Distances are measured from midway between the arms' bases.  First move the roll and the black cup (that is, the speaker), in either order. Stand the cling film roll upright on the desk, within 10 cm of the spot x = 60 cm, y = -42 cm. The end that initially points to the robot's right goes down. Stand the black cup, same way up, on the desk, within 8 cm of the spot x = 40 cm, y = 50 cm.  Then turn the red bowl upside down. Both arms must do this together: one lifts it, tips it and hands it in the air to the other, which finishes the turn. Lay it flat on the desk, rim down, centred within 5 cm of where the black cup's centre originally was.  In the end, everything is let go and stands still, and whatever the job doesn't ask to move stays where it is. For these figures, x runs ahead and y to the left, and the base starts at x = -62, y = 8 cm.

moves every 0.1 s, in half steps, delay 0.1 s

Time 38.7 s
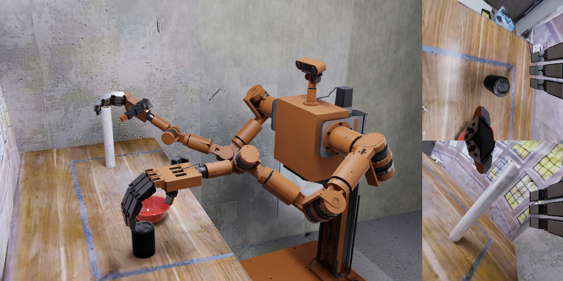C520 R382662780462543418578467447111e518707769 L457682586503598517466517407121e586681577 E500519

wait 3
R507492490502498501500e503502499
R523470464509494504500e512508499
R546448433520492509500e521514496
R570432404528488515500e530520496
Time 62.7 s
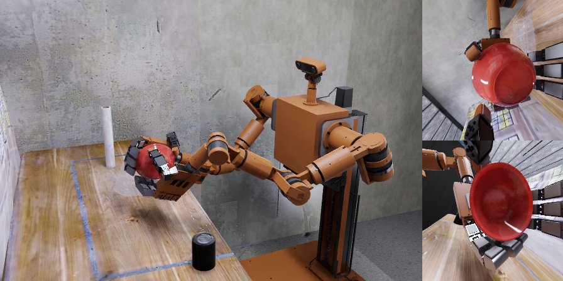C520 R451664655549503413576450541087e531718768 L443663646463439570502575566113e566672615 E500519

hold
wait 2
L504500502
L507502503
L509502504
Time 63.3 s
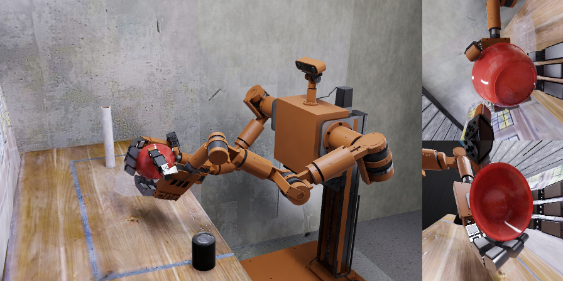C520 R451664655550503413576450542087e531718768 L443663646463439570501575567113e566673615 E500519

L507502503
L505502502
L506502505
L506502505
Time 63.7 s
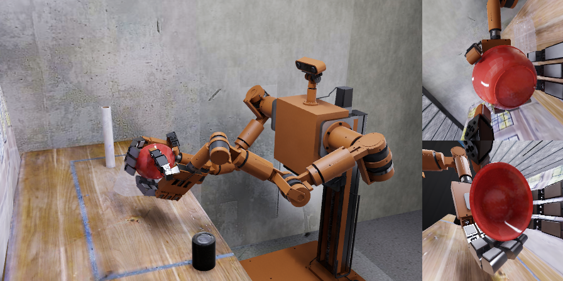C520 R451664655550503413576450542087e531718768 L444664647463439570501575566113e567675615 E500519

L504500502
L504500502
L504500502
L505502502
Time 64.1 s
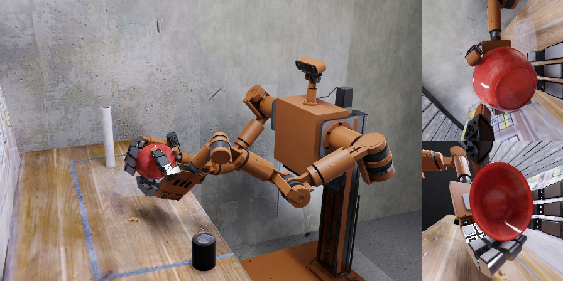C520 R451664655550503413576450542087e531718768 L445664647463439570501575566113e567676615 E500519

L505502504
L505500504
L504500502e503502488
L504502502e504502486
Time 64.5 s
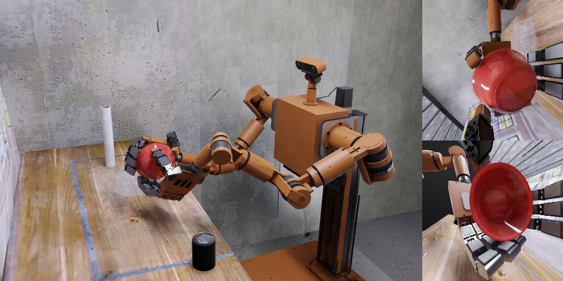C520 R451664655550503413576450542087e531718768 L446665648463439570502575567113e568677615 E500519

L504502502
L505500502
L505500502
hold
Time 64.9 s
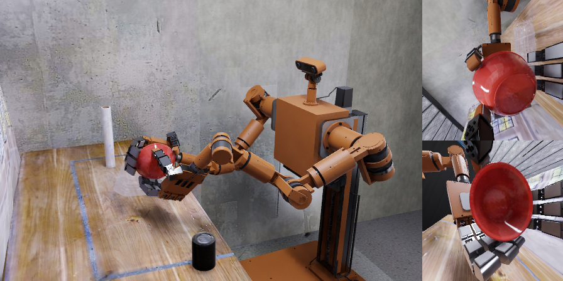C520 R451663655550503413576450542087e531718768 L447664648463439570501575566113e568677614 E500519

L502500501500500500475
L500500500500500500475
hold
hold
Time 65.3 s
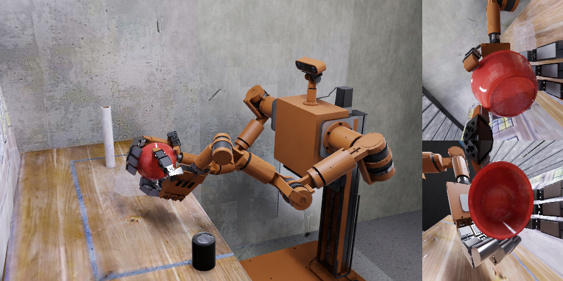C520 R452663654550502414576451543087e531718768 L447665648463439570501575567088e568678614 E500519

hold
hold
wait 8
R504498502500500500525
R510496502500500500525
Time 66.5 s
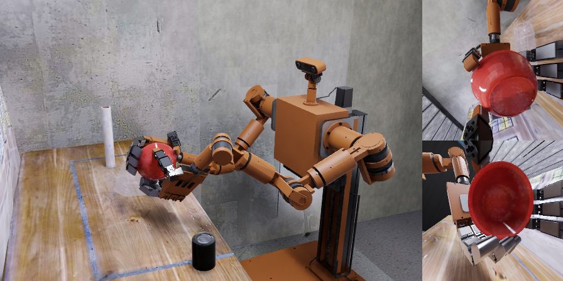C520 R452663654550503413576451542104e531718768 L447665648462439570501575566088e568678614 E500519

R515492505498500499511
R520488505
R515488511
R510492518
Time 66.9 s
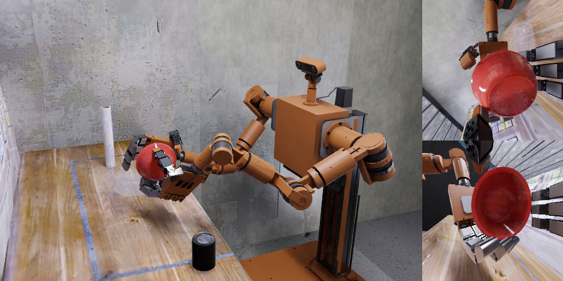C520 R455661656549503413576451542114e534719768 L447665648463439570502575566088e568678614 E500519

R502496521
R495496522
R492496523
R494498524e491506520
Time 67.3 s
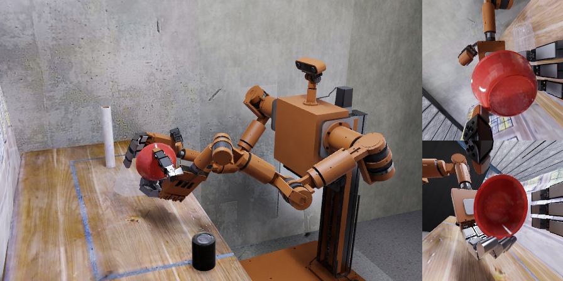C520 R454660661549502413576451542114e535721770 L447665648463439570502575566088e568678614 E500519

R498498514e488504517
R497498512
R495498515
R496496514
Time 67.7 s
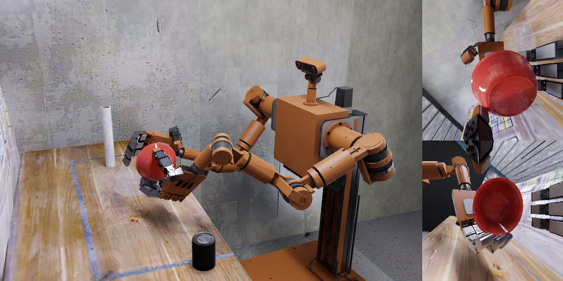C520 R453660664550502413576451542114e534722772 L447665648463439570502575566088e568678614 E500519

R496498514
R499496513
R497496512
R498496510
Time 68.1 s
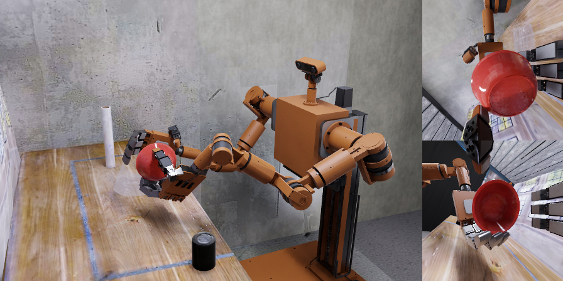C520 R452660667549502413576450542114e535723774 L447665648463439570502575566088e568678614 E500519

R496490514
R496486518
R496482518
R496482518
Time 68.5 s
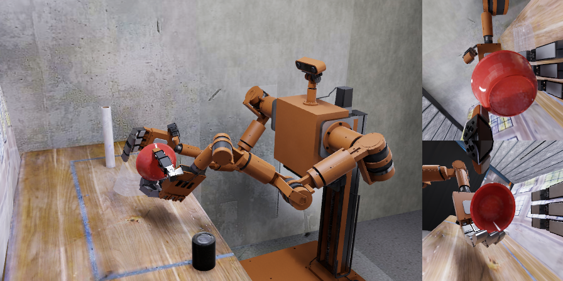C520 R450658671549503413576450541114e535723774 L447665648463439570502575566088e568678614 E500519

R498488510e496500505
R501496503e490500508
hold
hold
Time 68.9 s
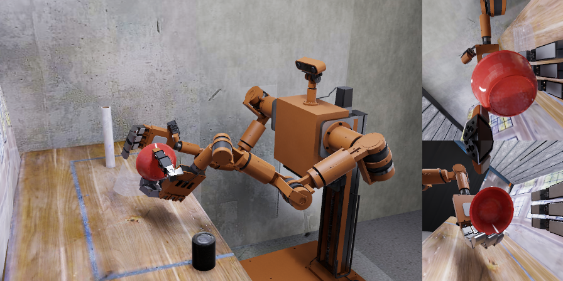C520 R450656672549502413576450542114e535723774 L447665648463439570502575566088e568678613 E500519

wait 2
L498502499497502503500e502500496
L494508495482504510500e503498488
L486516487465508515500e504494477
L479528473446512522500e505490465
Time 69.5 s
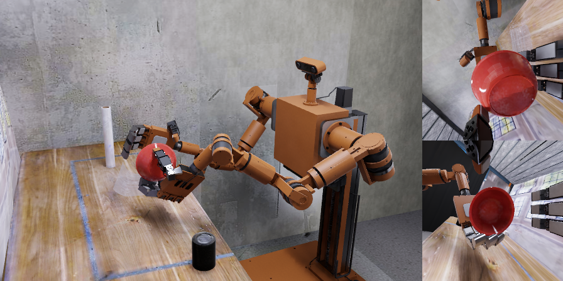C520 R450656672550502413576450542114e535723774 L446667648470446579499583556088e569677611 E500519

L474538460433516527500e507490455
L474554446420520527500e510488448
L477564428412522526500e514484440
L482574409404524523500e518482436
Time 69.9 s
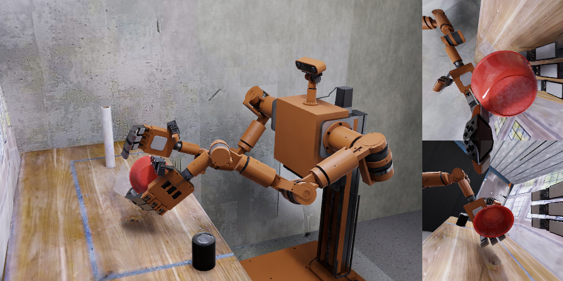C520 R450656672550502413576450542114e535723774 L441678638490495599486599503088e571675601 E500519

L488580389400526518500e521480435
L495580375399526514500e522478436
L500574364403526511500e526476437
L507564358410524505500e525476443
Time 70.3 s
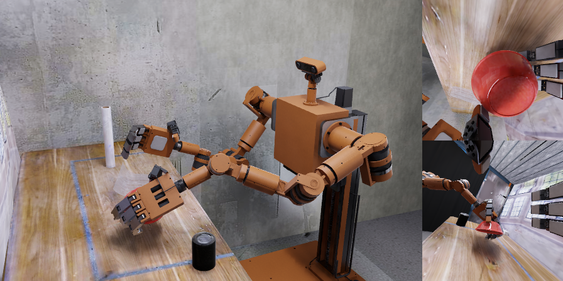C520 R450656672550502413576450542114e535723774 L440696613506564577470575440088e575671589 E500519

L512552365420520501500e524478452
L513540383433518498500e523482460
L512528409450514499500e518486471
L509514447471508500500e511490481
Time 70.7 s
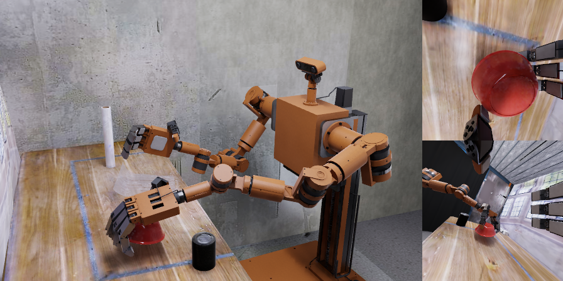C520 R450656672550502413576450542114e535723774 L443705589513592537461539417088e579667580 E500519

L504504477489502500500e503496493
L500500496
hold
hold
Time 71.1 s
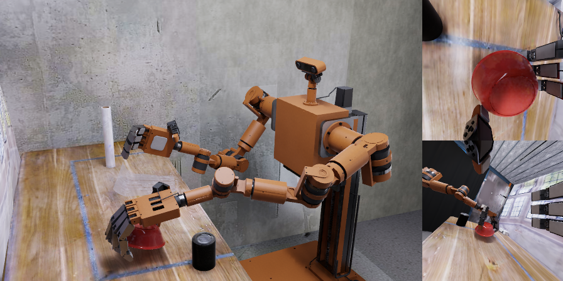C520 R450656672550502413576450542114e535723774 L443706586514594532460535415088e581667578 E500519

hold
L501510498
L503520497501500503500
L503524497504500502500
L503524497504500502500e508546506
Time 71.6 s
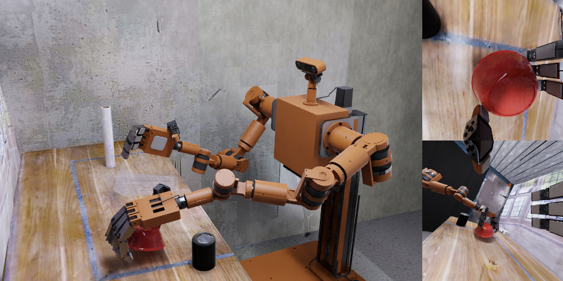C520 R450656672550502413576450542114e535723774 L444709586513593533459536416088e581670579 E500519

L501520498e507548510
L503520499
L500514500
L500512500
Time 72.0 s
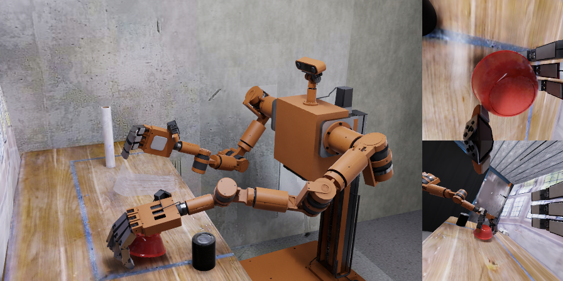C520 R450656672550502413576450542114e535723774 L444713585512593534460536416088e582676580 E500519

L500506500e501516507
Le502514505
L498500499502500501525
L496500498500500500525
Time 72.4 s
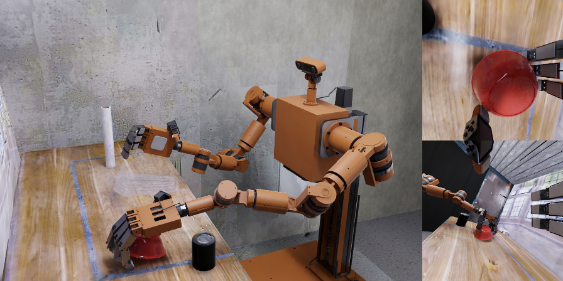C520 R450656672550502413576450542114e535723774 L444714585512593534460536416105e582678581 E500519

L496490500500500500510
L496482500
L496476498e497504507
L498474499e497506507
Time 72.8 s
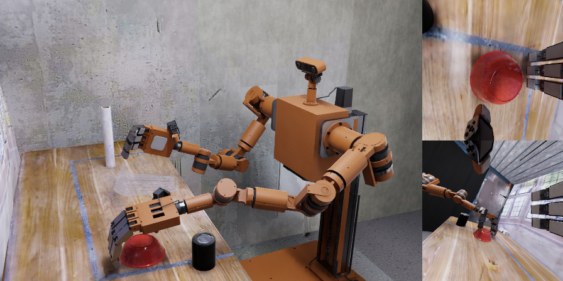C520 R450656672550502413576450542114e535723774 L442710585512594533459535416114e581677581 E500519

L499476502
L498474499
L500472500
L502474501e498506505
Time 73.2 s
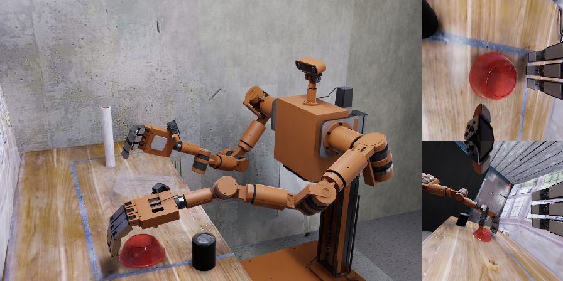C520 R450656672550502413576450542114e535723774 L442704585511593535459536416114e581676582 E500519

L503476499e499510508
L501474503
L504474502
L504474500
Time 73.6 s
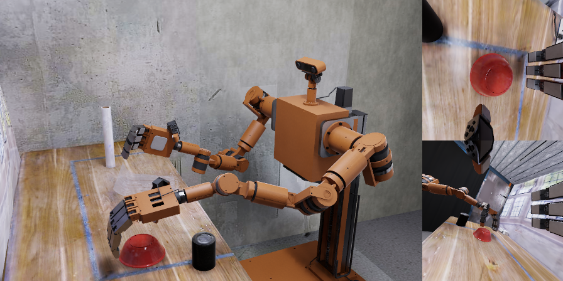C520 R450656672550502413576450542114e535723774 L443700585512593535460537416114e580676582 E500519

L503474499e497504507
L503474499e496506509
L501474503
L503474503
